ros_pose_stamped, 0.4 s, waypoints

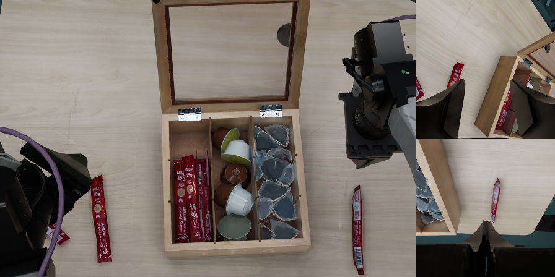R 334 -177 140, 9 1 -100, 4 -100 0, 0. L 289 261 181, 81 6 -58, 44 -72 54, 60. Camera 48 45 1058, 32 1 -95, 3 -100 0
right_pose: {position: {x: 0.3335, y: -0.1769, z: 0.1395}, orientation: {x: -0.999, y: -0.020, z: -0.043, w: 0.002}}
right_gripper: {position: 0.0000}
left_pose: {position: {x: 0.2888, y: 0.2610, z: 0.1815}, orientation: {x: 0.818, y: 0.346, z: 0.435, w: 0.149}}
left_gripper: {position: 0.0600}

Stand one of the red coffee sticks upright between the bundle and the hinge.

right_pose: {position: {x: 0.3180, y: -0.1850, z: 0.1091}, orientation: {x: -1.000, y: -0.010, z: 0.022, w: 0.002}}
right_gripper: {position: 0.0131}
left_pose: {position: {x: 0.2889, y: 0.2610, z: 0.1815}, orientation: {x: 0.817, y: 0.346, z: 0.436, w: 0.149}}
left_gripper: {position: 0.0601}
